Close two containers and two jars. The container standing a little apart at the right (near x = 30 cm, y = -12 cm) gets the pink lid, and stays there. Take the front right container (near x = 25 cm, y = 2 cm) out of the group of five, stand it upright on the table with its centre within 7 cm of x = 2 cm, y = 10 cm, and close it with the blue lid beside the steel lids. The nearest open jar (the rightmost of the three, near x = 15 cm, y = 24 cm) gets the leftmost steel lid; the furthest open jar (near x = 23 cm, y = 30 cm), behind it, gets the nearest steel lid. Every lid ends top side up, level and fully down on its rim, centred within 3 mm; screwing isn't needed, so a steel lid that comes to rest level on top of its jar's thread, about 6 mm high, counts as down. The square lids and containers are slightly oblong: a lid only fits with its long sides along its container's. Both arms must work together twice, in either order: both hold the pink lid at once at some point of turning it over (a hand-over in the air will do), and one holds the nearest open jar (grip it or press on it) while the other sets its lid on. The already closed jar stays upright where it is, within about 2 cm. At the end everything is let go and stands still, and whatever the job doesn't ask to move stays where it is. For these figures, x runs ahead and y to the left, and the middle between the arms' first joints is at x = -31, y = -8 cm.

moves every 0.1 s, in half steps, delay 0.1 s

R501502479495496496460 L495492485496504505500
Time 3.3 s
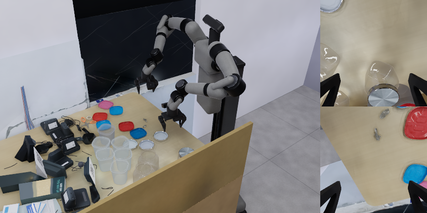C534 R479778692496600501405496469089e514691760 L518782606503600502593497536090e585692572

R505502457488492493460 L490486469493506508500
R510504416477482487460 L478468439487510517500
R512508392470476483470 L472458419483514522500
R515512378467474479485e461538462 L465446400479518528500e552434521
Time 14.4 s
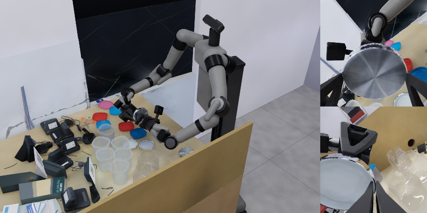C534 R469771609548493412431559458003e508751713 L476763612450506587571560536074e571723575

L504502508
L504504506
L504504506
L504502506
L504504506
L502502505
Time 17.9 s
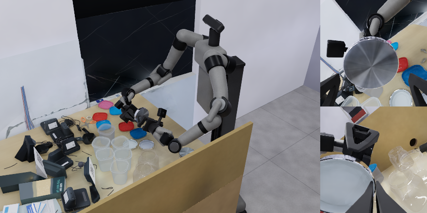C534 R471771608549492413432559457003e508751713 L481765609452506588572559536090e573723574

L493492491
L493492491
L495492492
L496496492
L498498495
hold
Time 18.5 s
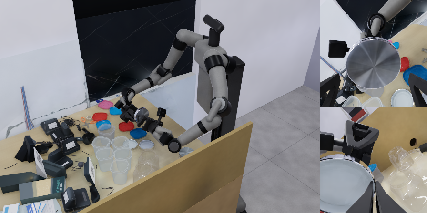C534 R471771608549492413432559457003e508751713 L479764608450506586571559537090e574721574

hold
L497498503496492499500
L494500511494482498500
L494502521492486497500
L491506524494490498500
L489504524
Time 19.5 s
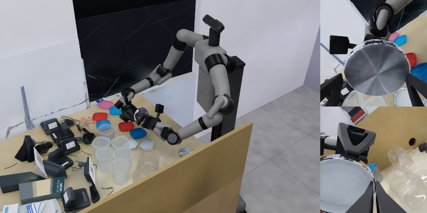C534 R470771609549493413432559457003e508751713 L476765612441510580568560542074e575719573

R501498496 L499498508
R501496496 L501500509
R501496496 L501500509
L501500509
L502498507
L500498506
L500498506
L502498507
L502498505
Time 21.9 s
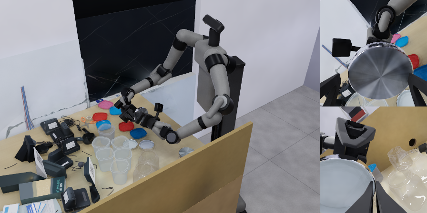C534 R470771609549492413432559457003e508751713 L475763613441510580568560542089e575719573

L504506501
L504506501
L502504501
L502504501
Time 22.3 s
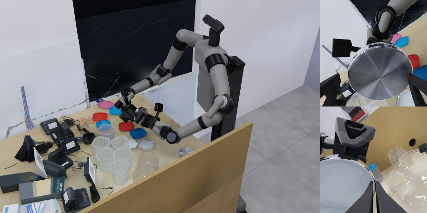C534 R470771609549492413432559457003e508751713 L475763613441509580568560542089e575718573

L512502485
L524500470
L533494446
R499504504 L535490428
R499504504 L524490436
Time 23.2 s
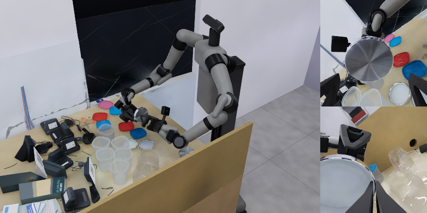C534 R470770608549492413432559457003e508751713 L483764607443511582570559541090e578716572

L471492510
L480492497
L488492487
L490490481
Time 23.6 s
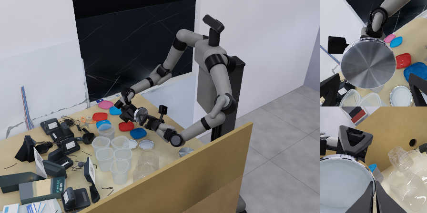C534 R470771609549492413432559457003e508751713 L481765610443510582570559541090e577717572

L490490481
L492492482
L492492482
L491494484
L495496490
L498498495
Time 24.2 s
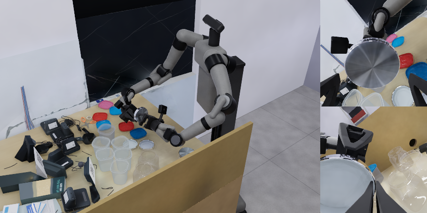C534 R470771609549492413432559457003e508751713 L480764609443510581569560541090e577717572

L500500496
hold
hold
L491500507500494500500
L486502514499486502500
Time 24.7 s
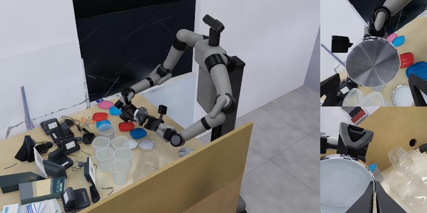C534 R470771609549492413432559457003e508751713 L479764608440510579567560544090e577717572

L486502527499492502500
L489506530499498497500
L488508526
L488502527
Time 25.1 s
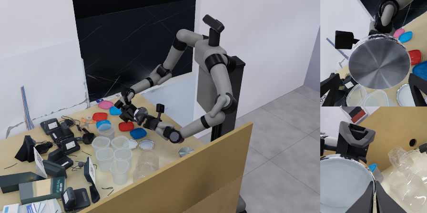C534 R470771609549492413432559457003e508751713 L476764611436511576565560546090e578717572

L492502521502502501485
L497502514502502501485
L498498510502502501492
L499498508
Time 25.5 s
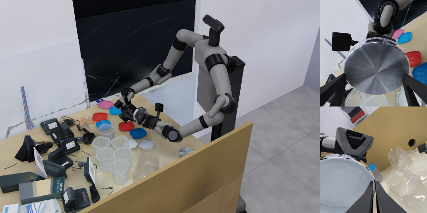C534 R470771609548493413431559457003e508751713 L475765613436511576565560546074e577718572

L498500510
L500500511
L499498508
L500498506
L500498506
L500498506
L500498506
L500498504
L500498506
L499498504
L499498504
L500498504
R503500497 L500498504
R503500497 L500498504
R503500497 L500498504
R503500497 L500498504
L500498504
R503500497 L500498504
L500498504
L500498504500500500516
L500498504500500500516
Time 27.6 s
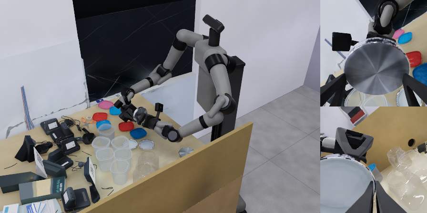C534 R470771609548493413431559457003e508751713 L475765613436511576565560546084e577718572

L499498502499500502511
hold
hold
hold
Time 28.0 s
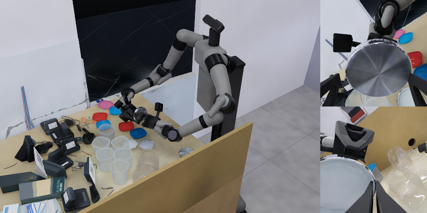C534 R470771609548493413431559457003e508751713 L475764613436511576565560546089e577717572

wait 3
L513498488
L525496473
L538492454
R493504506 L543500435
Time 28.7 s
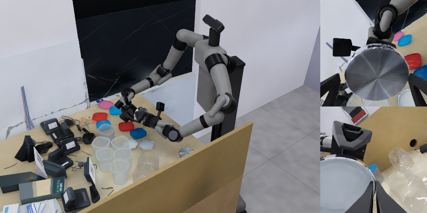C534 R471770608549492413432559456004e508751713 L478762612438509578565562545090e578716572

R493504508 L536506439498496495500
R493504508 L524506451498496495500
R495504507 L501508479
R496504505 L485512499498494499500
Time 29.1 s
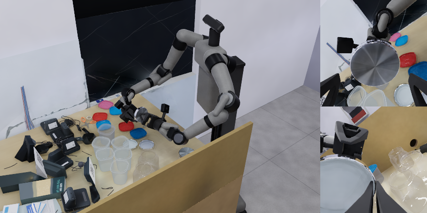C534 R471771608549492413432559456004e508751713 L483761607439509578566561544090e580714571

L478512507
L481512506
L489508494
L497506486
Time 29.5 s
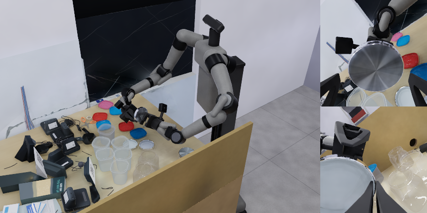C534 R471771608549492413432559457003e508751713 L479762611438508578565561546090e579716571

L499506480497496497500
L499506480497496497500
L501508481496496499500
L501510481497496497500
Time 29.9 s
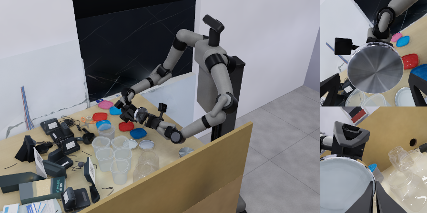C534 R471771608549492413432559457003e508751713 L479762611438509578565561545090e579716572

L497504484
L500504489
L501502492
L500502494
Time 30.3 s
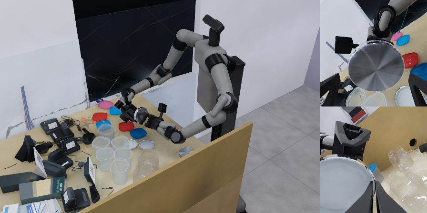C534 R471771608549492413432559457003e508751713 L479763610438510577565561545090e579716571

L500502496
hold
hold
hold
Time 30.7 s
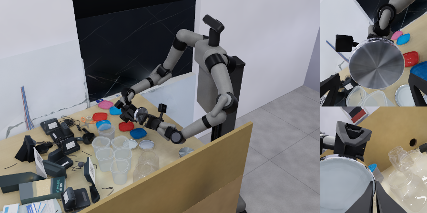C534 R471771608549492413432559457003e508751713 L479763609436510576565561546090e579715571

hold
L495504509497494501500
L491508518496486500500
L490506526497492501500
L491508531
L487506523
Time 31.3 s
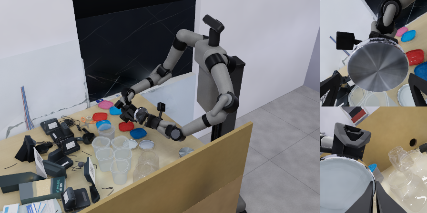C534 R471771608549492413432559457003e508751713 L476764612432511572562561549090e579715571

L488504521
L494500515
R501496496 L496498511
R501496496 L498500510
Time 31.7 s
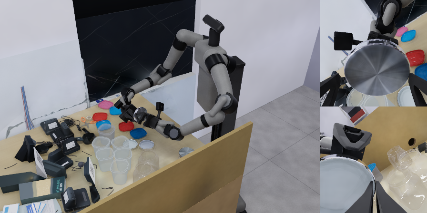C534 R470771609548493413431559457003e508751713 L475765613432512573563561549090e578716572

R501496496 L498500510
R501496496 L500500511
R501496496 L498498510
R501496496 L499500508
R501496498 L500500506
R501496496
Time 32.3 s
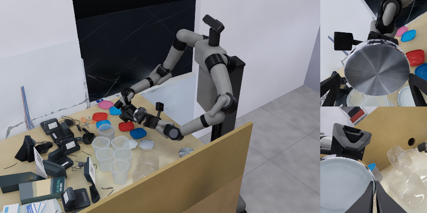C534 R470771609548493413431559458003e508751713 L475765614432512572562561549090e578717572

R501496496
R501496498
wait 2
L503502503
L504504506
L504502508
L501502509
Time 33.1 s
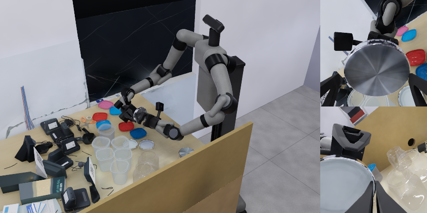C534 R470771609548493412431559458003e508751713 L475765614432512572562562548090e578717572

L500502511
L497502514
L500502513
L500500511
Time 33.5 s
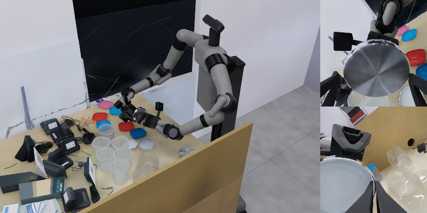C534 R469771609548493412431559458004e508751713 L474765614432512572562562548090e578717572

L503500510
L503500510
L504500508
L504500508
L504500508
L504500508
L504500508
L502500507
L502500507
L502498507
L502500505
L502500505
L504500506
L503504503
L503508499
L500514496
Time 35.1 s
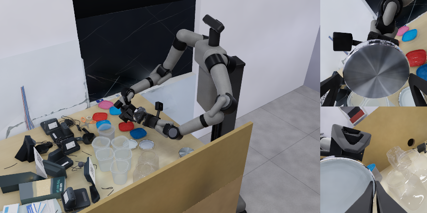C534 R469771609548493412431559458004e508751713 L474765615432511572562562549090e577718572

L497518490
L496518492
R500504504 L497514486
R498506506 L501510485
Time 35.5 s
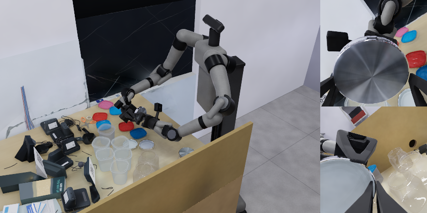C534 R470770608548492413432559457004e508751713 L473767615432510573562561549090e576720573

R497506508 L503506486
R498506506 L505506487
R498506506 L505506487
R499506504 L505504487
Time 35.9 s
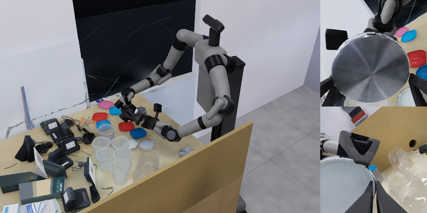C534 R470770608548492413431558457004e508751713 L472768616433510573562561549090e576721573

R499504502 L506504485
R497504501 L504502489
L502502490
L500500494
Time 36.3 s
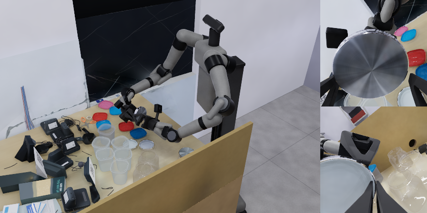C534 R470770608548492413431559457004e508751713 L473768614432511573562561549090e576721573

hold
hold
hold
L500494500498486499500
L500490500498474499500
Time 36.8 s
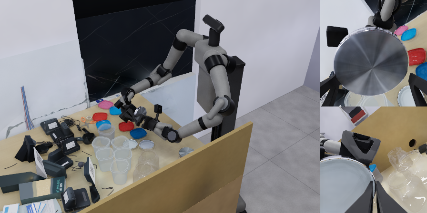C534 R470770608548492413431559457004e508751713 L473768613429511570560562551090e577720573

L507488509498484499500
L507486511
L505484508
L506484513
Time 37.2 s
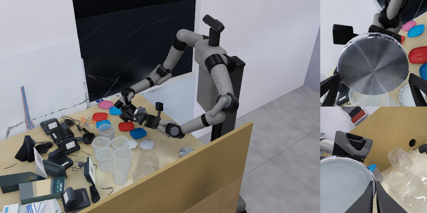C534 R470770609548492413432559457004e508751713 L475766615425512565557562554090e580716572

L504492508
hold
L497500501501498498484
L497502501501498498484
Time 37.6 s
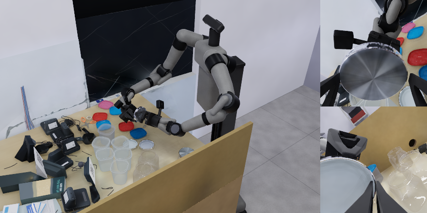C534 R470770609548492413432559457004e508751713 L475765615425512565557562554085e580715571

L499502504500498500490
L499502504500498500491
L499500502500500500491
hold
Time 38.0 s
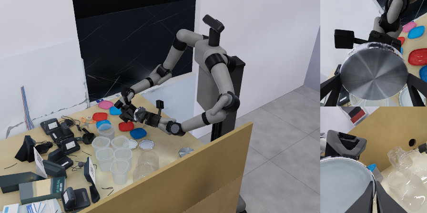C534 R470771609548492413432559457004e508751713 L475765615424512564557562555085e580715571

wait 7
R500500500500500500520
R500500500500500500520
R500500500500500500516
hold
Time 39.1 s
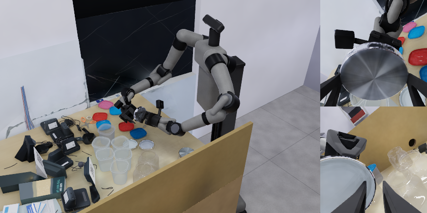C534 R470771609548493413431559457022e508751713 L475765615424512564557562555085e580715571

hold
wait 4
R491502518
R481502535
R482518555507490515500 L506506479493500491490
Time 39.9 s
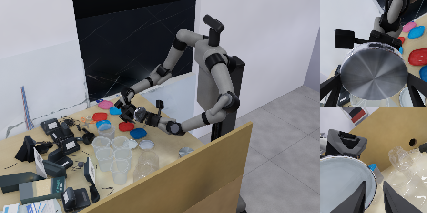C534 R470771611550492414432559456023e507750714 L475765615425512564557562555085e581713571

R478526566513484528500 L513512460485502484490
R496538550522476544500 L521520414468502471490
R519544528526470552500 L530524385459504461490
R532546516525466554500 L534526361452502457490
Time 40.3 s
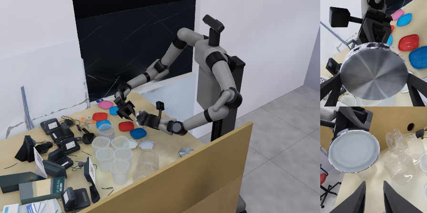C534 R469778620561518423425545452023e504744719 L479770604434539564571559539085e583706570

R528540517525468554500 L536526358451502454490
R522540521526468557500e477450517 L536526362451504454490
R524540522524468556500e477448515 L533522359448504455490
R518538521524468556500 L535522359448504455490
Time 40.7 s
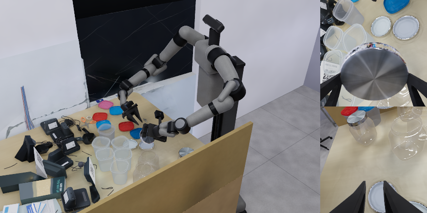C534 R476788624562559448425523438023e500735720 L489778572460582541592537515085e583697570

R516538521526468557500 L535524366451506454490
R519538518524468556500 L529524376454508457490
R519536518524468556500 L527524382456506458490
R516540521524470556500 L514528411464504465490
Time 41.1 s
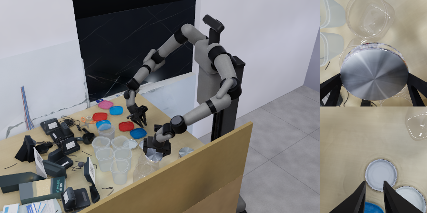C534 R481797628542587474436508423023e497728720 L497784546491599510600509502085e577697571

R516538519524470556500 L495530438471504474490
R517536517523470553500 L478526483485504488490
R517534511522470551500 L473518509
R515540499515476540500 L485508507
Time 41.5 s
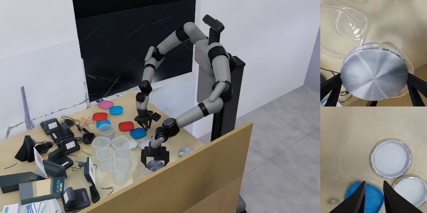C534 R484805633513599496450503413023e497724718 L495788542500600501600500499085e572701571

R512548496510482529500 L493502502
R503542497505492517500 L498498493
R499534502502498505500 L498498493
R498516499 L500498494
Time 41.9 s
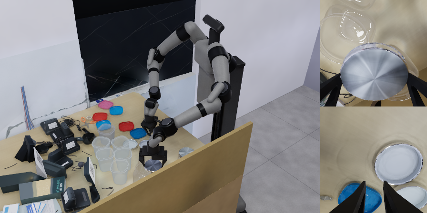C534 R486813632500600501458501409023e497724714 L494788542499600501600501499085e571701572

R501506498 L499498497
R504502495 L499498497
R502502494
R502502494
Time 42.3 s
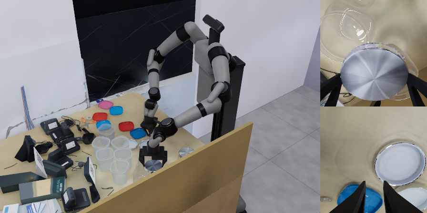C534 R486813632500600502457502410023e497725713 L494788542499600501600501499085e571701572

hold
hold
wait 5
R500520500 L486502508
R502540501 L475504516
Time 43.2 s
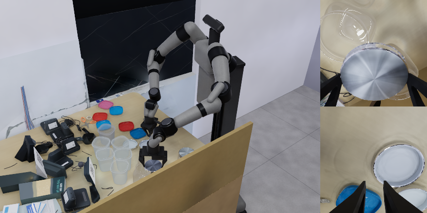C534 R486815632500600501458501409023e498726713 L493788542499600500600501500085e570702572

R505548504 L458510532501500498490
R506544500 L451514540
R505532498 L450516537
R505524498 L457518531501502498490
